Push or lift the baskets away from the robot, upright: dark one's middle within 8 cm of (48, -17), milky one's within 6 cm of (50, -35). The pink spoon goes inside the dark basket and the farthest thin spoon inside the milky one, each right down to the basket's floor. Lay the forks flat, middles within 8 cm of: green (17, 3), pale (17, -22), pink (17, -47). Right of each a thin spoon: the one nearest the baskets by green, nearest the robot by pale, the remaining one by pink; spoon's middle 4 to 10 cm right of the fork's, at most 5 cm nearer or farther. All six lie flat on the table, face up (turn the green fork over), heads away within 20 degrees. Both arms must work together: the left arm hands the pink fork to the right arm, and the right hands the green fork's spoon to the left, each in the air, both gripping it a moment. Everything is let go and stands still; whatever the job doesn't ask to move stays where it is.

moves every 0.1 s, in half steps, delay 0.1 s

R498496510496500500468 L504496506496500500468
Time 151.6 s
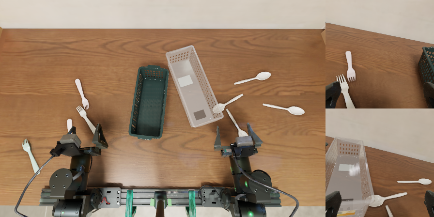C574 R558645277496511599597476507092 L435649278497518598598482506092

R494492517491498500468 L510492511493500501468
R489488534483496503485 L522484523486504502485
R482470549480494504500 L531464532484504501500
R476474566472494504500 L540458543477506503500
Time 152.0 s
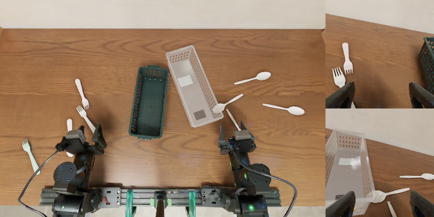C574 R558647281496521598597476510061 L438653280500528596599484505061

R474482576464494506500 L545466550471506502500
R474484580463494509500 L550472554468506503500
R473482582463494509500 L552476555465506504500
R471484581462494511500 L556474555464508501500
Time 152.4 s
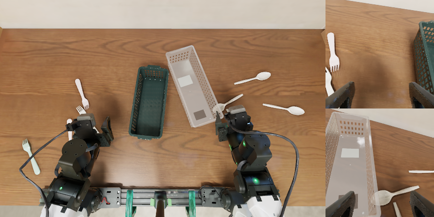C574 R555649293493547588596481518061 L446653286505550586599487502061

R468482584463492509500 L561470559467510500500
R465480585465492510500 L567470560468512498500
R463482584464492512500 L573468560467516496500
R463486584464492512500 L574470559468516494500
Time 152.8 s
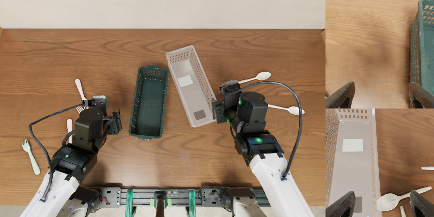C574 R552651305490570570596489525061 L454655293505573568600492500061

R462486586464492512500 L576472559468516494500
R463488584465494510500 L575474557469514495500
R465488576469494510500 L568476553472514494500
R468486565478494510500 L556478546479510493500
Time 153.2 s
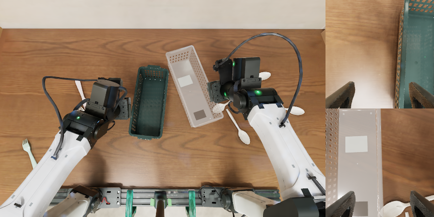C574 R549652317486587548596499529061 L463654301508587548600493496061

R470490550481494509500 L550480539484510492500
R473492540481496509500 L547482533487510494500
R473494534483496508500 L543482531489510495500
R476496528490496508500 L537484526493508497500
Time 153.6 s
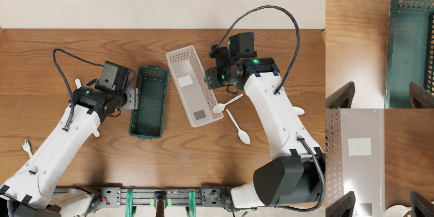C574 R547653324484593533595506530061 L469653305510593536599492493061

R478494525492496507500 L531484523495506496500
R478494523493496506500 L528486520495506496500
R479494521496496505500 L527486519497506497500
R487492514 L517484515
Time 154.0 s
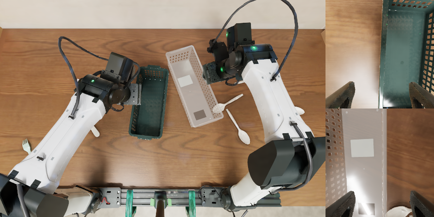C574 R545653327482595527595510530061 L471653307511595530599491493061

R493488506504498502500 L508482510503502497500
R493488506 L507482510505502498500
R494488504 L507482510505502498500
R494490504 L507482510505502498500
R494490504 L507484510505502498500
R494490504 L507482510505502498500
R494490504 L507484510505502498500
R494488504 L507482510505502498500
R494490504 L507482510505502498500
R494490504 L507482510505502498500
R494490504 L507482510505502498500
R494490504 L507482510505502498500
R494490504 L507484510505502498500
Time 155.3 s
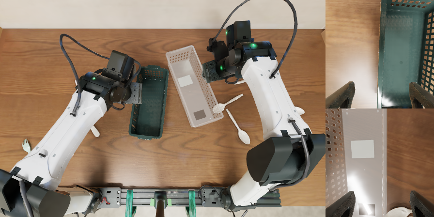C574 R545653327482595526595510530061 L472653308511595529599491492061

R495490502 L506488507
R495490502 L503492503
R495490502 L504494502
R495490502 L504494502
R495490502 L504494502
R495490502 L504494502
R495490502 L504494502
R495490502 L503494503
R497492501 L504494502
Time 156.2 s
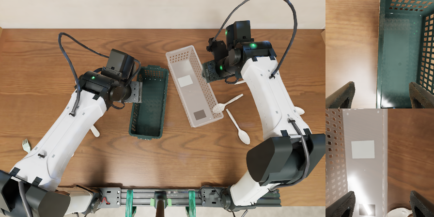C574 R545653327481595526595510530061 L472652308511595530599491492061

R499492502 L504494502
R499492502 L502496501
R499492502 L502496501
R499492502
R499492502
R502492501
R502492501
R502492501
R502492501
R501512498500502500500 L506520496
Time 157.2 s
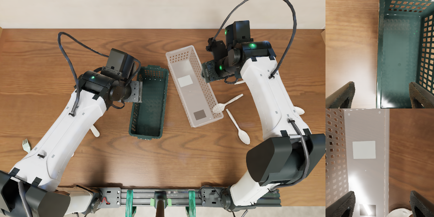C574 R544652328481594527595511531061 L472651309511594531599491492061

R500534496 L509542491497500501500
R500564487 L509574486
R499590478489504499500 L504600478489498504500
R499580478487504499500 L497592479489496506500
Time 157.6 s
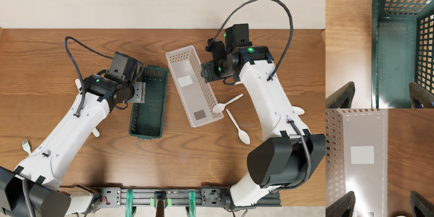C574 R544656329480593531594509531061 L475655310513593534599490489061

R500578480487504499500 L493598477486496507500
R501582483489504499500 L491600481487494505500
R503584479487506499500 L489598477484494506500
R505584476483506499500 L487586476484494506500
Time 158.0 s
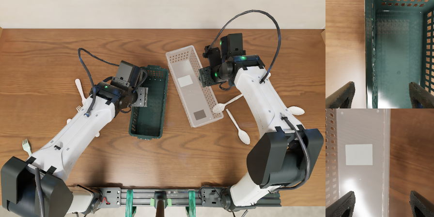C574 R544664329480593532594509532061 L476665309514593533599490488061

R504580478483504499500 L488574479489494506500
R505574480483504499500 L490562480489494504500
R504572478483504499500 L489556477489494504500
R503566479483504499500 L488552479489494504500
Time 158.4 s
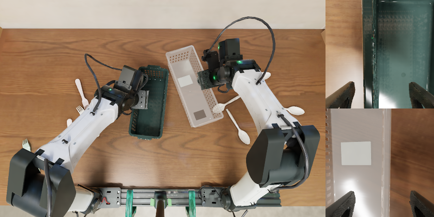C574 R544668328480593532594509532061 L476670309513594532599490488061

R505548485487504499500 L488530488492494503500
R504532491489504499500 L489512495496494500500
R504530491489504499500 L491512496496494500500
R504530491489504499500 L491512496496494500500
R504530491489504499500 L491512496496494500500
R504530491489504499500 L489512495496492500500
R504530491489504499500 L489512495497492501500
R504530491489504499500 L489512495497492501500
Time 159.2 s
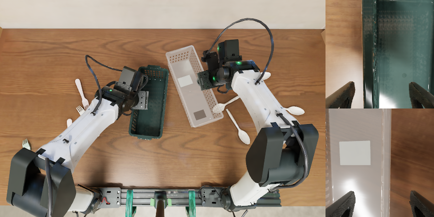C574 R544669328480593531594510532061 L476671309513594533599490488061

R503524493494504499500 L489512495495494502500
R503512497 L489512495496494500500
R503506497 L491512496496494500500
R503506497 L491512496497494501500
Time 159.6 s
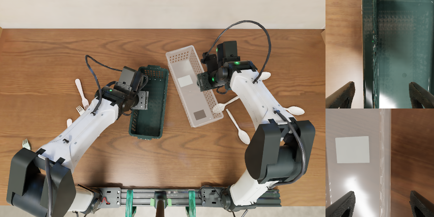C574 R544672327480594528595511530061 L476671309513594532599490488061

R503506497 L491512496497494501500
R503506497 L488512497497492501500
R503506497 L489512495496494500500
R503506499 L491512496496494500500
R503506497 L491512496497494501500
R503506497 L491512496497494501500
R503506497 L488512497497492501500
R503506497 L489512495496492500500
R503506497498500499460 L489512495496494500460
R503506497498500499460 L491512496497494501460
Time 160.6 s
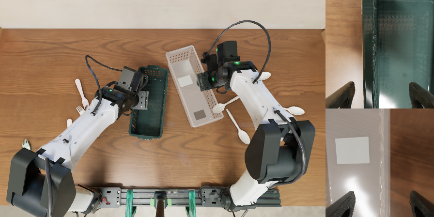C574 R544672328480594528595511530050 L476671309513594532599490488050

R503506497498500499460 L491512496497494501461
R503506497498500499478 L488512497497492501478
R502506496498500499494 L489512495496492500493
R502506496498500499494 L491512496496494500493
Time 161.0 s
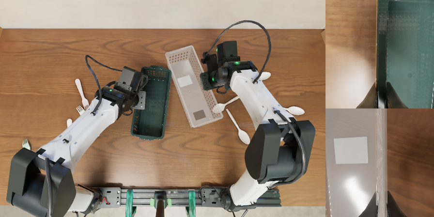C574 R544672328481594529595511530007 L476671309513594533599490488008

R502506496498500499494 L491512496496494500493
R503492499 L490498498497494501493
R503478499 L489486499497494501493
R494468517499510497494 L484476519497492501493
R486460540502520496494 L479470541500490500493
R474472570503534497494 L473480567501488498493
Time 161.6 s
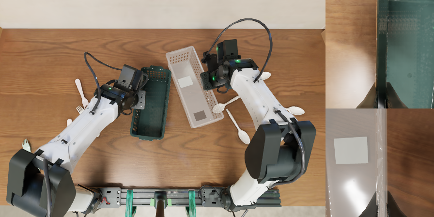C574 R544670327482595526596510527007 L476668309513594531599490489008

R466484583503542499494 L461506579496488500493
R475492559502536501494 L465524552490490502493
R483502547504534502494 L468526551491494500493
R488506545504534500494 L470518561494494499493
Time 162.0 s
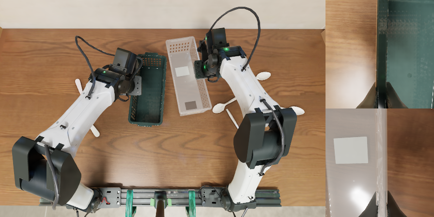C574 R539670337488595528599509512007 L472665320511594532599491494008

R489506539504526500494 L471516557496494498493
R493512525505518498494 L468524556496492498493
R498518514503510497494 L468530551494494499493
R502520510501506498494 L471530548494494499493
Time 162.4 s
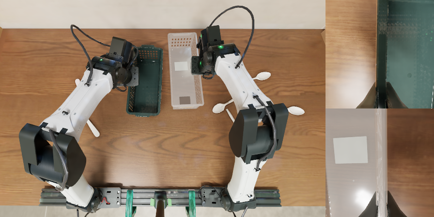C574 R537672342490594532599510501007 L469665330510594533599490496008

R502520501 L473536540494494499493
R502522501 L476538533495494497493
R502524501 L480538528496496498493
R502524501 L481542518496496498493
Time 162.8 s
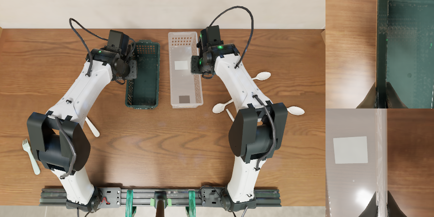C574 R537672343490594532599510501007 L466668336510594533600490498008

R503524499 L485540513
R503524499 L488536508
R503524499 L487538500495496497493
R501524498 L487542499494496499493
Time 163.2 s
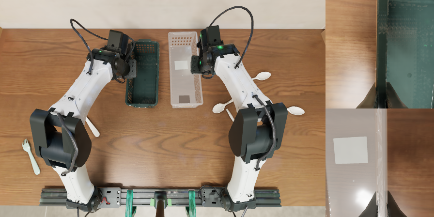C574 R537672343490594533599510501007 L466669339510593534599490498008

R504516495 L486534491493496501493
R507508490498504499494 L485528484493496501493
R505508489 L485528484493496501493
R505508489 L485528484493496501493
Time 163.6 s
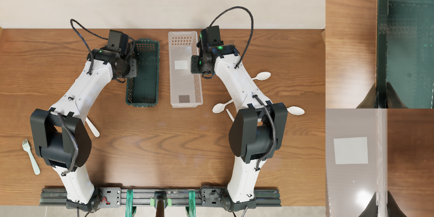C574 R537672343490594534599510501007 L466670339510593535599490498008

R505508489 L485524489493496501493
R505508489 L485522489493496501493
R505508489 L487522490495496502493
R505508489 L486522491495496502493
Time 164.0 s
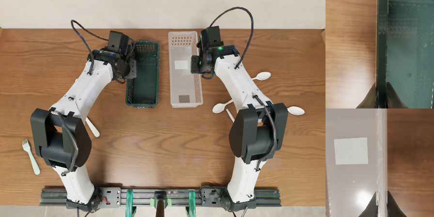C574 R537672343490593534599511501007 L466670339510593534599490498008

R504508491 L486522491495496502493
R504508491 L487522490495496502493
R504508491 L486522491495496502493
R504508491 L484522491495496502493
R504508491 L484522491495496502493
R504508491 L484522491495496502493
R504508491 L487522490495496502493
R503508493 L487522490495496502493
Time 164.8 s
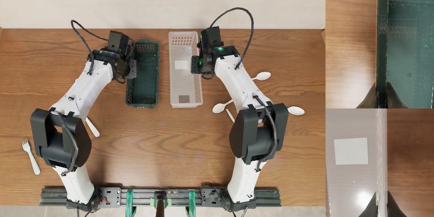C574 R537672343490593534599511500007 L466670338510594534599490498008

R504506495 L486520491496496500493
R504506495 L487518494
R504506495 L488518492496496500493
R504506495 L488518492496496500493
R504506495 L488518492496496500493
R504506495 L488518492496496500493
R503506495 L487518494496496500493
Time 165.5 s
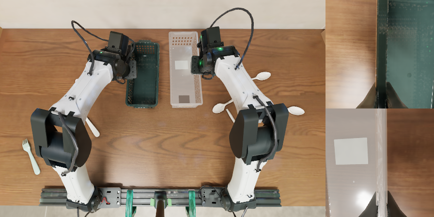C574 R537672343490593534599511500007 L466671338510594534599490498008

R503506495 L488516492495496502493
R502506496 L490516493495496502493
R503506497 L490514493
R503506497 L490514493
R502506496 L490514493
R502506496 L490514493
R502506496 L490514493
R503506497 L490514493
R503506497 L490514493
R502506496 L490514493
R502506496 L490514493
R502506496496500498534 L490514493497498503539
R502506496496500498534 L490514493497498503539
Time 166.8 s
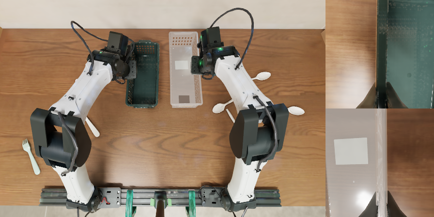C574 R538672342491594533599510499012 L466671338511594533599489498014

R499498506500498500522 L493510497497498501524
R494480522510496502500
R493472525512494503500
R491472524512494503500
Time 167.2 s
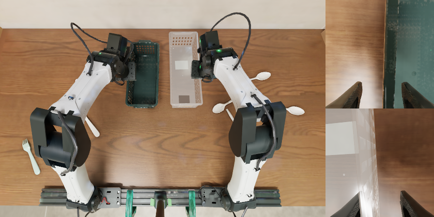C574 R539676339493596527600508496040 L465672337510594532599490499045

R490470526512494503500
R489450528514494504500 L500480504
R490430531515494505500 L502460505503500499500
R490392537517496506500 L503422512507500499500
R488356545523496506500 L505384522512500499500
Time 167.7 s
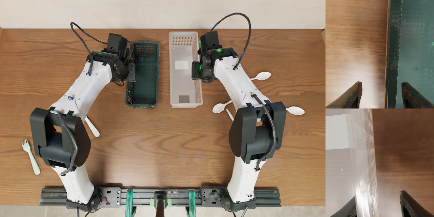C574 R539676337494597524600507496040 L464672335509595528600490500045

R498348547524512509500 L495354515512496499500
R512354541519528511500 L485338509512494499500
R530380536519534511500 L466364489511494501500
R549410538521536512500 L454392476515494500500
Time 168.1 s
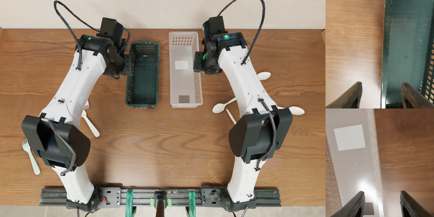C574 R540660338494597524599509488040 L463656334508596526600491501045

R561438526515534511500 L444418459511494501500
R545440523516524509500 L460442464508498502500
R540446523516522509500 L458460457503500503500
R541452521516522509500 L454474446
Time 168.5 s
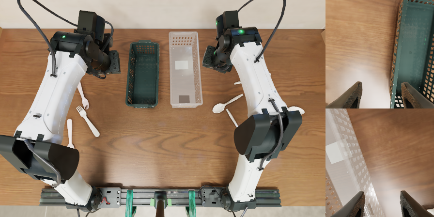C574 R548658339496597524595511470040 L455645329507595529599491507045

R552460517514526509500 L443474436500502504500
R542462515514520509500 L456468453
R540464514514520509500 L459468455505504503500
R543464517516522509500 L456478447501506503500
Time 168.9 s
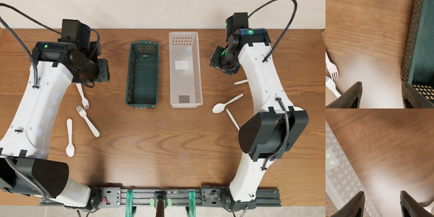C574 R556660337498598521589511456040 L446644321505596527599493510045

R551464519516526509500 L445482437
R540458523518520508500 L459480455504506502500
R537460524518520508500 L462480454503506503500
R540464523516522508500 L460484448501506503500
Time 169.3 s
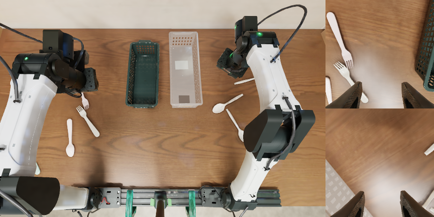C574 R563663336499598519582512444040 L437644312502597525599495512045

R550468521516526509500 L450488437
R540466523516520508500 L463486452502506501500
R540474523514520509500 L467490452502508501500
R539478525514520509500 L465498446500508500500
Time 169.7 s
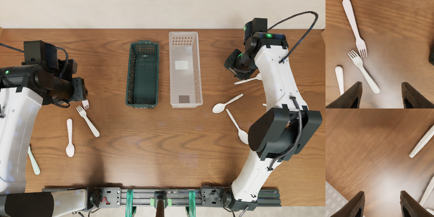C574 R571664335500598518573512433040 L428644304500597523599497514045

R548484524511524510500 L455502435500506500500
R543486526511520510500 L466494449502508501500
R542488528511520510500 L469502453502508501500
R546482530512522508500 L466514449502508501500
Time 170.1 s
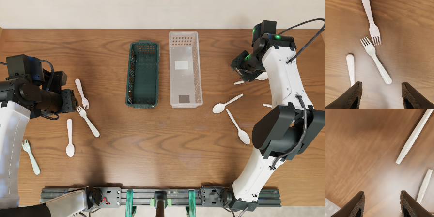C574 R578667334500599515563512423040 L420645294499598521599498516045

R553478533512526508500 L458524443500508500500
R544474534515520507500 L469512462504508502500
R547474533515520507500 L475520469504510502500
R549472532515522507500 L472534470504510502500
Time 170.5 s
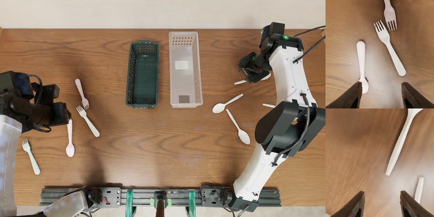C574 R585670334500599513551511415040 L413650285498598517598499517045

R557474533516526508500 L466546460502506501500
R545472532517520506500 L478530472502508501500
R539472531515518505500 L486526478504510502500
R531470532515514505500 L487524485506510501500
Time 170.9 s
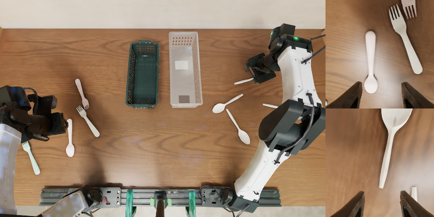C574 R593671334499599512538511408040 L407659279497599515598500518045

R531472532515512505500 L487528481504506500500
R533474529516512503500 L490522484504506500500
R529472529516508503500 L493516490504508500500
R524470529514506502500 L494510493504508500500
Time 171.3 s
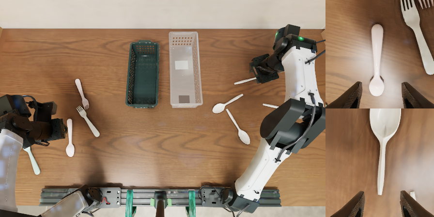C574 R596672333499599511530511405040 L404664275497599514598500519045

R521470532514504502500 L495506496506508501500
R521470532517504501500 L496506498506506501500
R521470530517504501500 L496504498506506501500
R518468528517502501500 L499500502506506501500
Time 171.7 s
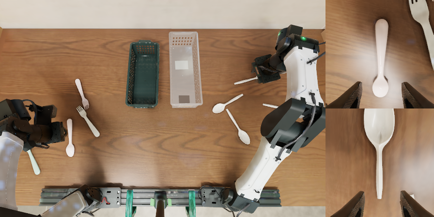C574 R598673333499599510526510404040 L403667273497599513598501518045

R513462528518498499500 L503496508504506500500
R506456529519496498500 L504492515505508498500
R506456529519494498500 L504490515505508498500
R506458529517494497500 L504490515505508498500
R506456529517494497500 L504490515505506498500
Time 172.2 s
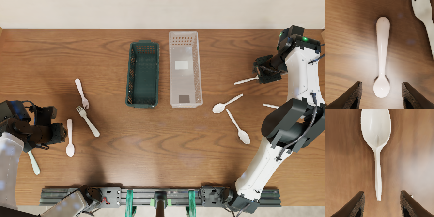C574 R599673333499599510524510404040 L402668273497599513598501518045

R506456529519494498500 L502490514505506498500
R507456532519494498500 L502490514505506498500
R506458529517496497500 L502490514505506498500
R506458529519494498500 L502490514505506498500
R506458529519494498500 L502490514505506498500
R506458529517494497500 L502490514504506500500
R506458529517494497500 L501492512
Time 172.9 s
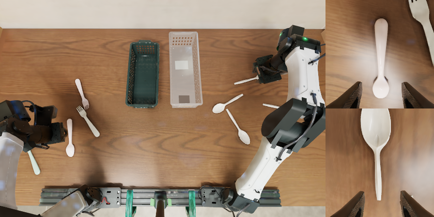C574 R599673333499599510524510403040 L403668273498599514599500517045

R506458529519494498500 L501494507
R506458529519494498500 L501496507
R506458529517494497500 L501496507
R506458529517494497500 L501496507
R506458529519494498500 L499496506
R506458529519494498500 L499496506
R506458529517494497500 L500496504
R506458529517494497500 L500496504
R506458529519494498500 L500496504
R506458529519494498500 L500496504
R506458529517494497500 L501496503
R506458529517494497500 L501498503
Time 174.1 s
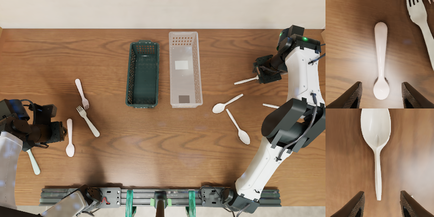C574 R599673333499599510524510403040 L402667274498599515599500516045

R506458529519494498500
R500500500500500500500 L500500500
hold
R501494507
R505484518510498498500
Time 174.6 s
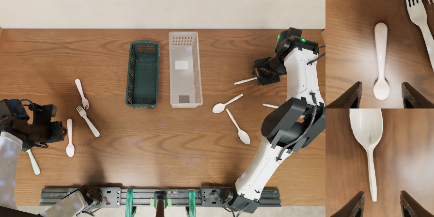C574 R599675331498600507523507403040 L402667274498599515599500515045

R506482520510496498500
R506480520510496498500
R507476523512496497500
R507478523512496497500
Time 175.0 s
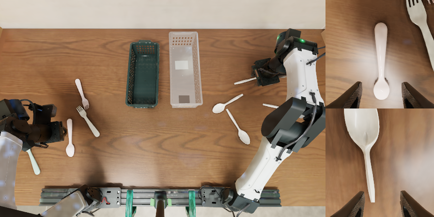C574 R599676330498600506522506403040 L402667274498599515599500515045

R511488534512494499491 L503522499498500499500
R516498547511492501491 L505542498496500498500
R520514562517490501500 L507572494493500497500
R520522566522490501500 L516594481488498492500
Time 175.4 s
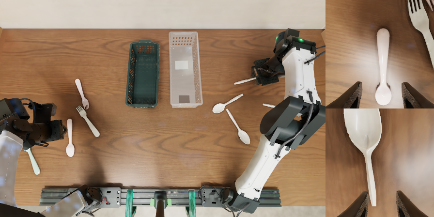C574 R599679332497600504522504402032 L401669276497598517599501515045

R519508559524490500500 L519584478488498492500
R515504549522490501500 L519574478492498494500
R513502535520490500500 L516564483495498497500
R510504527515490500500 L517558482494498495500
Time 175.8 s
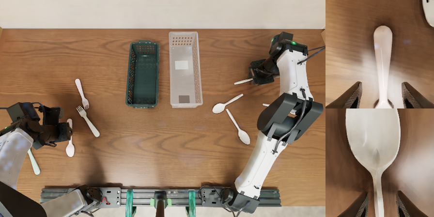C574 R600686336497600506522507403032 L402681276498599515599500515045

R506504516510490502500 L516552479492498494500
R504510515507492503500 L515544483493498497500
R504510515507492503500 L515536483495498497500
R504510515507492503500 L516532481495496497500
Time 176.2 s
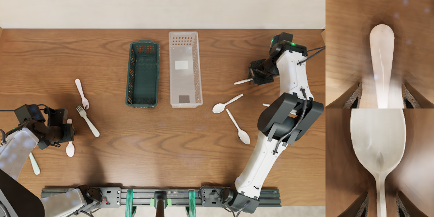C574 R600686336497600507523508403032 L402686276498599515599500515045

R504510515507492503500 L518534475492496494500
R506496516511492501500 L511524481495496497500
R507482519512492499500 L506512487498498499500
R505484518511492501500 L506512487
